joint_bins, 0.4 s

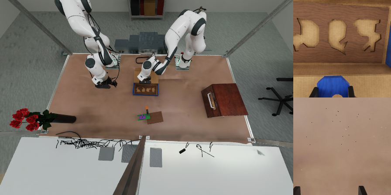R joints 8 -6 12 -133 3 130 20, 470 -346 245, 3 2 -100, -2 -100 -2, 75. L joints -61 25 8 -106 -19 129 -42, 346 -15 152, -12 -12 -99, 3 -99 12, 39. Camera 854 35 1063, -31 -2 -95, -2 100 -1

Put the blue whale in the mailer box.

127 128 129 129 127 127 128 214 119 138 132 133 140 129 122 1
